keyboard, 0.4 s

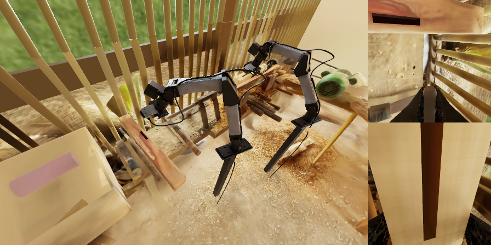R 513 545 1111, -20 95 24, -62 -31 72, 76. L -171 550 619, -47 85 26, -55 -51 66, 12. Camera 723, 0 70 72, 100 0 0

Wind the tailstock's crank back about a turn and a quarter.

R> x41 L> a29 f13 w17 k17 e2 l13 z24
